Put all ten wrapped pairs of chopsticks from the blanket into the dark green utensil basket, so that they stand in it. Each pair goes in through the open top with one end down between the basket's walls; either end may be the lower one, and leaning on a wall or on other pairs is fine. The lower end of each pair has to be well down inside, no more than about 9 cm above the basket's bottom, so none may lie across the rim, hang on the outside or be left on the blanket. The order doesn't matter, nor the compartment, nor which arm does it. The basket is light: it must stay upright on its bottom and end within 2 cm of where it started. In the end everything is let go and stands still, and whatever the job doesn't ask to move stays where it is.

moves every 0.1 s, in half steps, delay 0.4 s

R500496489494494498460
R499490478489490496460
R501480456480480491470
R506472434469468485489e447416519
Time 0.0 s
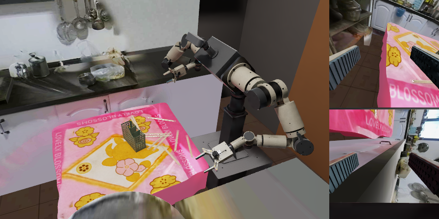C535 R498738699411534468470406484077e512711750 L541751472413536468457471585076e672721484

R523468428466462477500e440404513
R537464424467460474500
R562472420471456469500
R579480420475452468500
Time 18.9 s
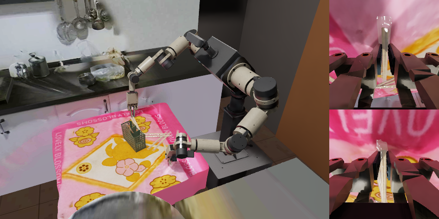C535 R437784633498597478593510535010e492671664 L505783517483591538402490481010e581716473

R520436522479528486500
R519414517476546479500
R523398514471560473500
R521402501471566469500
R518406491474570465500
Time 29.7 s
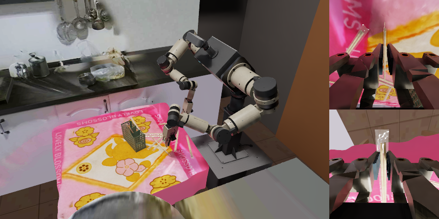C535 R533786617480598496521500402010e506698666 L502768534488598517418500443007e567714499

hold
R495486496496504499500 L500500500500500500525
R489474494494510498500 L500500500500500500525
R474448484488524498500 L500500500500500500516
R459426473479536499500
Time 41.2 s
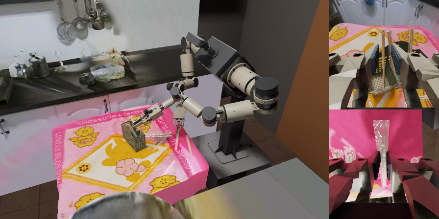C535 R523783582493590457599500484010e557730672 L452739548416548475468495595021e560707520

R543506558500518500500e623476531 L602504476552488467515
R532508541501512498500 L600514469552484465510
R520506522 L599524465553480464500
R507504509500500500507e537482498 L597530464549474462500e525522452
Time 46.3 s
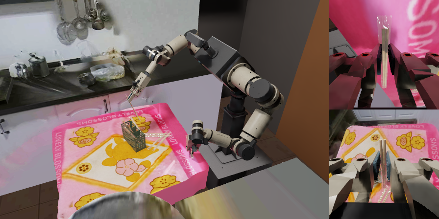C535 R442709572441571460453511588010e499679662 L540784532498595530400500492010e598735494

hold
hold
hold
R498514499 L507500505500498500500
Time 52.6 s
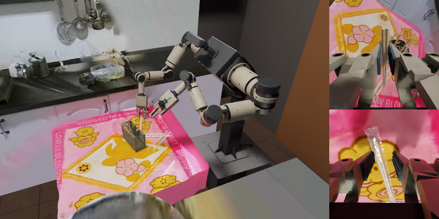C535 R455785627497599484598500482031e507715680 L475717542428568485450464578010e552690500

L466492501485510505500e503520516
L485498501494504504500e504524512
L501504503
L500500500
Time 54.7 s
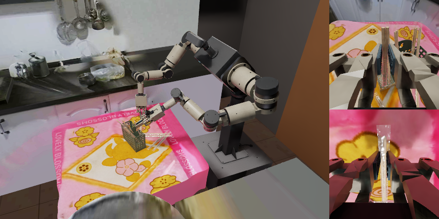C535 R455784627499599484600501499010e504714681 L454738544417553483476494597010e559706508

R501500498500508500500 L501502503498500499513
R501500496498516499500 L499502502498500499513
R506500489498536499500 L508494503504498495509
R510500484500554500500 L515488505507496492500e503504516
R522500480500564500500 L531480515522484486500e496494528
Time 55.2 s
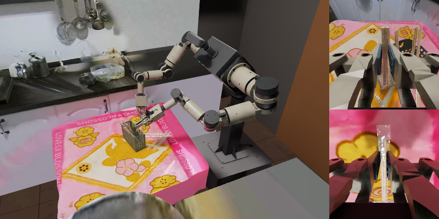C535 R455784627499599484600501498010e505714681 L454738544417553482476494597011e559706508

R529500478500572500500 L549478524538474477500
R554500479498562499500 L552484527548462479515
R579500481498550499500 L553494529558452480515
R588502491500522500500e593534471 L551504529557448482510
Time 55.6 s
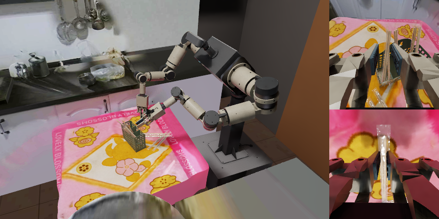C535 R457784625494599485593501464010e510717678 L457736545421558482471491595021e559706511

R595502495498496499500e596532479 L546510527555446483500
R597504500499484497500 L544518526550444484500e497488516
R594502503500476500500 L545522524548440483500e498492512
R591502507500474500500e577522510 L541522523545436486500
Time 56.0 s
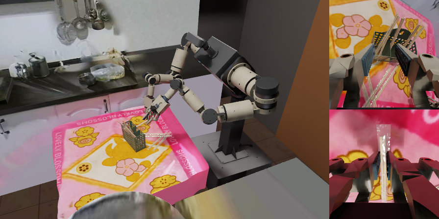C535 R470784621488599489570501429010e524724673 L469734551438577486440464571035e557701518

R590502508500474500500e580518507 L542528525541436485500
R593500507498478499500 L542532525539436486500
R592500509500478500500 L543532523536434487500e510514508
R592502509500482500500 L542536525534432487500e509516503
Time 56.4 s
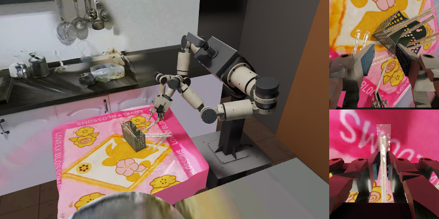C535 R490784622489599487579500439010e541730673 L479739556453588493413455518035e557700523

R592502509500486500500 L539538522532430488500
R582502508500492500500e567502519 L543540523529432489500
R572502506e567496513 L544544526529430491500
R554502504 L545550529527430495500e533542509
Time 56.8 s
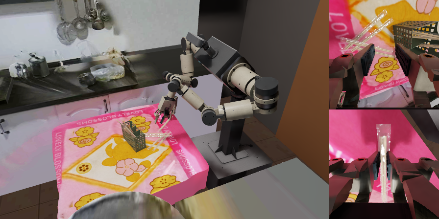C535 R508784623492599485588500452010e554734677 L488745561463593499412465466035e559703527

R529502502 L547554529525430496500e536544506
R513502500500498500507 L543552523517440500500
R503502499500498500507 L542550525513450505500
R500508500500500500505e514496496 L529538519508468507500
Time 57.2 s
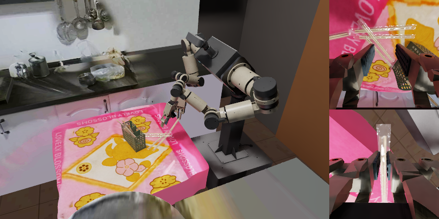C535 R527784625493599485591500458010e568735682 L498755567470595504450488414035e566711532

R500516500e519496500 L519524513502484507500e522524493
R502510501 L509510505501492504500e505510487
hold
R500500500500500500493
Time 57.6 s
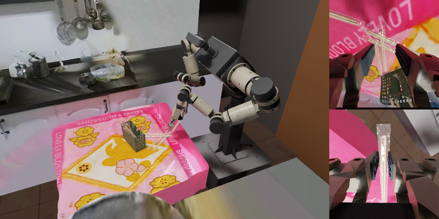C535 R530785625493599484591500459015e571734683 L506765572467594503491500400035e576720535

R500500500500500500493
hold
hold
hold
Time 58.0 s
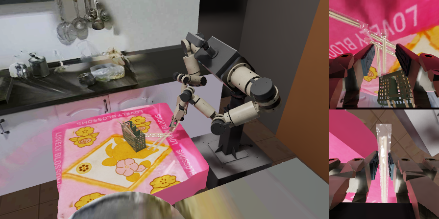C535 R530787625493599485591500458014e572734683 L508767573464593501496500400035e578723534

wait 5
L494514500500500500491
L485528501500500500491
L481538500500500500493
L477548498
L479544499e486496485
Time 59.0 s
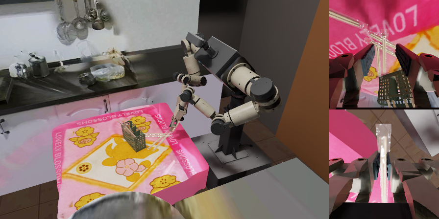C535 R530787625493599485591500458010e573734683 L507768573464593502496500400034e579723534

L484538498e483494481
L487526495
L494518498
L496510501
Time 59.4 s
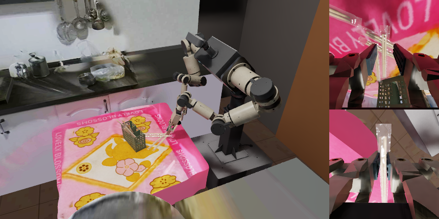C535 R530787625493599485591500458010e573734683 L503777574464593502496501400027e579723534

L498504499
L500502500500500500482
L500502500500500500482
L500502500500500500489e491496490
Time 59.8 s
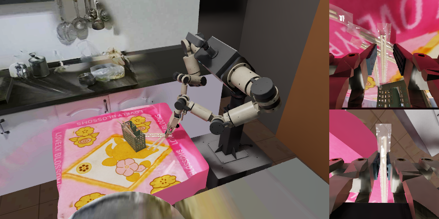C535 R530787625493599485591500458010e573734683 L500782573464593502496500400027e577723532

Le491496490
hold
hold
hold
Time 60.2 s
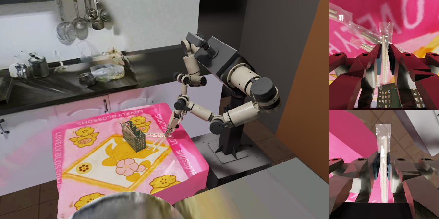C535 R530787625493599485591500458010e573734683 L500782574464593502496501400010e577723531

hold
L511496498
L520492497500498500500
L544490490500494500500
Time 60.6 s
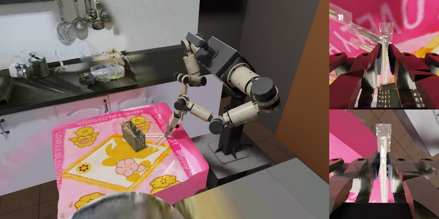C535 R530787625493599485591500458010e573734683 L500783573464593502496500400010e576722530

L565490483500494500500
R495488496501494503500 L582496478500496500500
R489478494504488506500 L596502474500496500500e547540457
R474456484508476513500 L597504471e547536451
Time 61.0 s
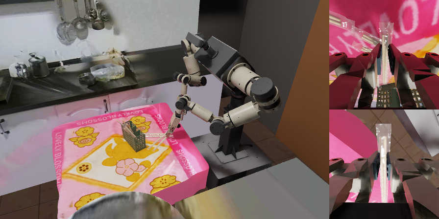C535 R530787625493599485591500458010e572734683 L504781573464593501497500400010e578725529

R460436475509464518500 L597504466
R446424462507454524500 L596502468500504500500
R436420454506448530500 L597502466
R430420452508448532500e393480473 L588510467501504498500
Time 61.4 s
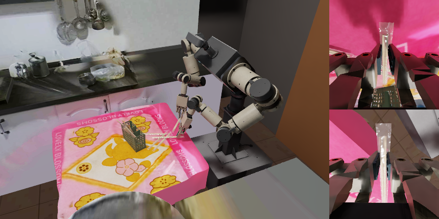C535 R528783625490599487594505466010e569733681 L523780567464593500501500400010e588733522

R431424450508446532500e391474479 L573514475500506500500
R423422447506446536500 L549514481500506500500
R428424447508446537500 L529510489
R428430447511446536500 L515506495498502499507
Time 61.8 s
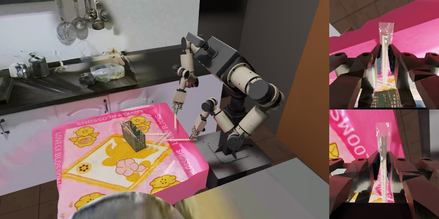C535 R516767616476596487597524502010e554730672 L544780560464593501499500400010e601739513

R426432446513448536500e417454490 L504504499500500500507
R424430446516450539500e418448492 L502512501500500500505
R424430446517450542500 L502522501
R424432444517452542500 L502514501
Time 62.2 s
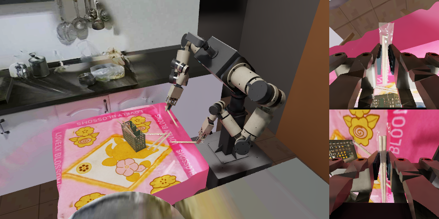C535 R503752606461590480581544539010e536724668 L553783556464593502495500400010e610741508

R423436443520454541500 L502504501
R423438443523456542500 L500502500500500500493
R423440443525458543500 L500500500500500500493
R421440442527458543500
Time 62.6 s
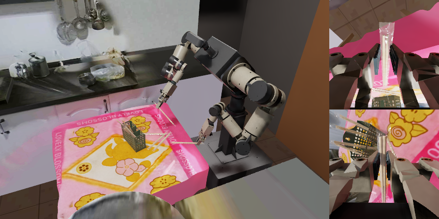C535 R484735592444576469536557574010e518712666 L554785556464593501495500400015e611742507

R419444442527460543500
R419446440527464543500
R418452439529464544500
R428464447525470538500
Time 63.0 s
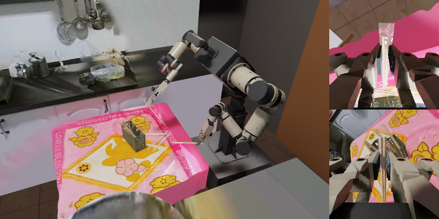C535 R467721578433562460489546588010e507701666 L554786556464593501495499400010e611742507

R436474454520476533500
R456486468514484522500
R474496482507492511500
R490500492504496506500
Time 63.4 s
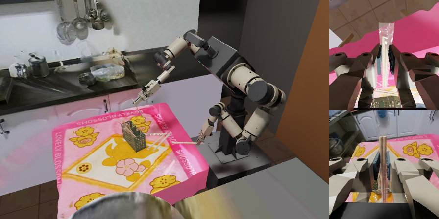C535 R449710564428548451452516586010e501690665 L554786556464593501495499400010e611742507

hold
hold
hold
R496512499 L494488498500504500500
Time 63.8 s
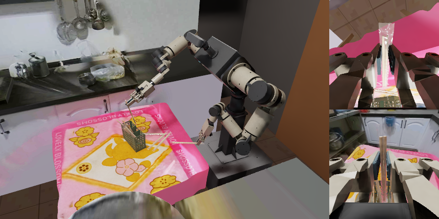C535 R441708558427542447442501581010e500685664 L554786556464593501495500400010e611742507

R495526496 L489476494498508499500
R502558501 L470454489491522501500
R505584504 L452434487485536501500
R506592506 L433422487480548503500
R508590507 L421418489475556506500
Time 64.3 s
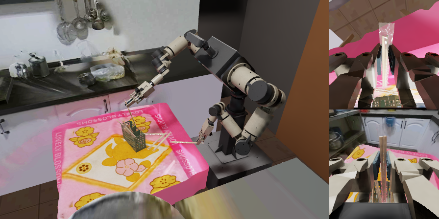C535 R440710557426542447441500581010e500687664 L553784556464593502493499400010e608741506

R507574505 L417420490472558507500
R508560503 L414422491470558506500
R506538502 L413426493468558506500e398406483
R503522503 L412426492466560505500e407400480
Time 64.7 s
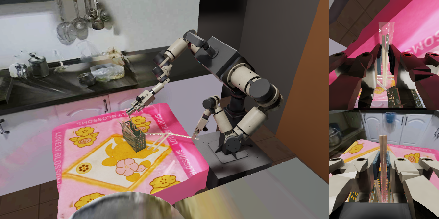C535 R441727558426542447441500581010e503694665 L542770553464593500462486408010e590733505

R502512501501500498513 L412428490464560506500
R500506500501500498513 L411428494464558506500
R504496506500500500509 L411430494462558506500
R511488510 L410432492460558505500
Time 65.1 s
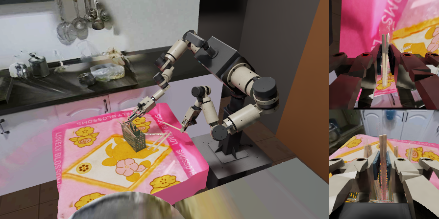C535 R442738559426542447441500581010e506699666 L524753552460592496427466441010e567716503

R526476528501502496500 L410434492460558505500e464406500
R538466547505504491500 L411434494460556505500
R531478581514508479515 L413436493456552504500
R524492612519510469515 L412438492456552504500
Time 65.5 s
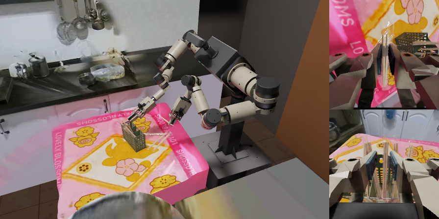C535 R443738559427543447441500581022e506699666 L507740550454588491413453486010e555698502

R505506606517508476509 L410440492454552503500
R490520594512508483500e478506551 L412444492454548505500e492466533
R492518565506504489500e488512540 L409446493453548507500e496480535
R494512536 L412450492453546507500
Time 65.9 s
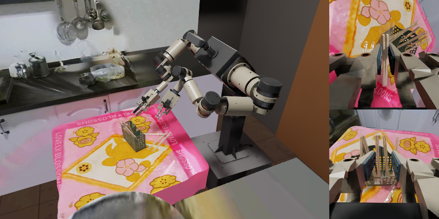C535 R450734575431556455446501584031e500699674 L485724549446583485422457546010e548678504

R496506518 L417456488458536511500
R499502504 L422462485463530515500
L448480486476520513500e502522501
L470494487492508512500e502536494
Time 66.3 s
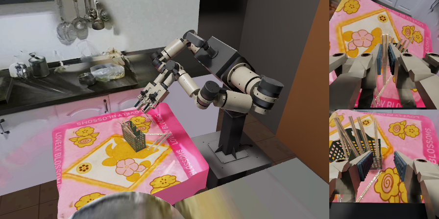C535 R450737592436567462449501586036e494699684 L464712547435573479450479584010e547669510

L488502498498502506500
hold
hold
hold
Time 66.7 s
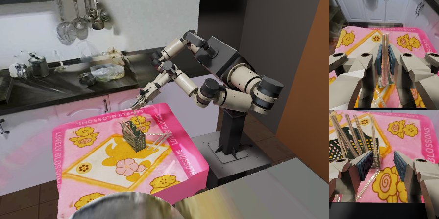C535 R449737593436567462449501586036e494699686 L450705544424561478468495595010e547668511

hold
L499506497
L499510497
L500544500
L503578503e509570503
L507594505e514584507
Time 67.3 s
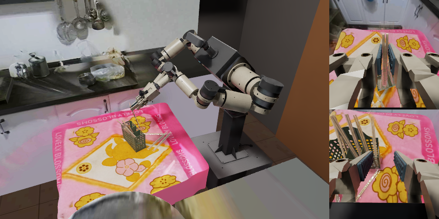C535 R449737593436567462449501586036e494699686 L449706544423560477469495595010e547671511

L511602506
L511588506
L507568505
L506544502e518546510
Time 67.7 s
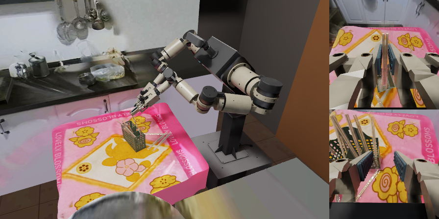C535 R449737593436567462449501586036e494699686 L449717544423559477469495595010e548679512

L504526501e517542512
L503518503501500498513
L502506501501500498513
L509492503505498498509
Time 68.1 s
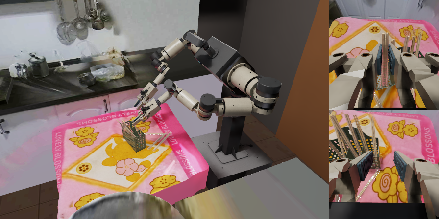C535 R449737593436567462449501586036e494699686 L450733545423559477469495595010e551690512

L517482506508494496500e506510513
L535476515526480492500e505504523
L556476528544468488500
L555486530554456491515
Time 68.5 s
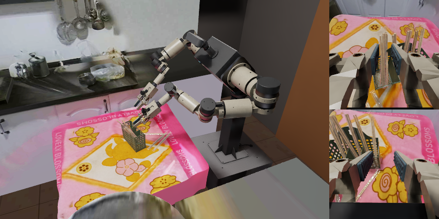C535 R449737593436567462449501586036e494699686 L451736546424560478468495595021e553695515

L555500532561448494515
L553512531561444494510
L547522529561442494500
L544530530558442493500e509516505
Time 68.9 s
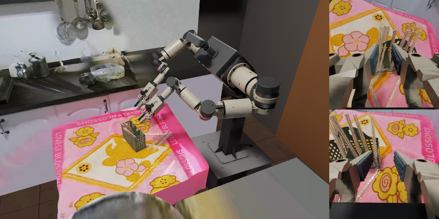C535 R449737593436567462449501586036e494699686 L461732549432571480449475582023e553695518

L545534529556440492500e509516503
L542534525551436493500
L541540527549434492500
L542544532549434492500
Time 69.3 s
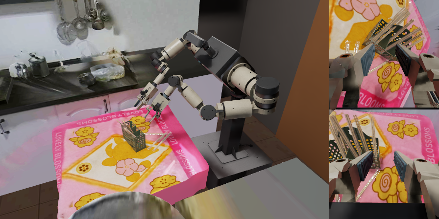C535 R449737593436567462449501586036e494699686 L472735556443582489420449532035e556698522

L539546533548434491500
L539550533546432491500e522530510
L539554535544430490500e523532506
L535556533539432492500
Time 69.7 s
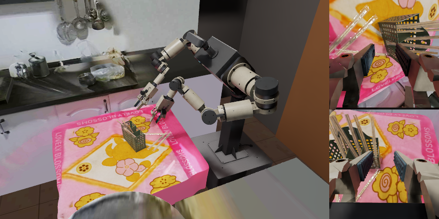C535 R449737593436567462449501586036e494699686 L481743562452587497418453468035e559704525

L537560539538432494500
L532562541530440498500
L526558541525448502500e538530520
L517542529514466503500e520518505
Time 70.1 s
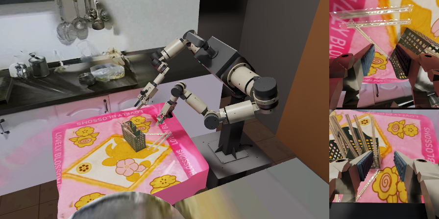C535 R449737593436567462449501586036e494699686 L489755569457590503448479417035e566712529

L507526517503484503500
L505512510501494503500
L503504503
hold
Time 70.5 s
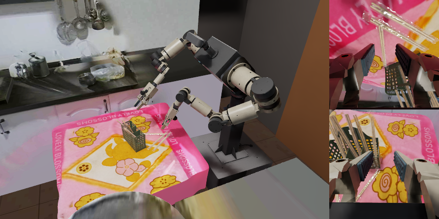C535 R449737593436567462449501586036e494699686 L495767578455589504489499401035e575720535

hold
hold
L493512502501500496492
L484526503501500492492
